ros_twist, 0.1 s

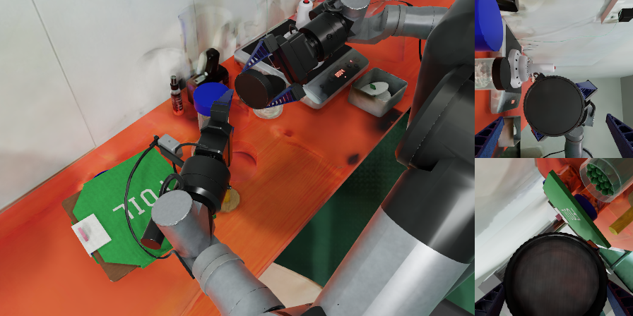R 398 -22 224, 32 90 -28, -64 0 -76, 91. L 398 72 222, 43 -90 0, 0 0 100, 103. Camera 42 528 772, 38 -51 -77, -80 -59 0

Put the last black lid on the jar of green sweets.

right_twist: {linear: {x: -0.002, y: -0.001, z: -0.004}, angular: {x: 0.00, y: 0.00, z: 0.00}}
right_gripper: {position: 0.073}
left_twist: {linear: {x: 0.005, y: -0.105, z: -0.003}, angular: {x: 0.01, y: 0.00, z: 0.04}}
left_gripper: {position: 0.103}
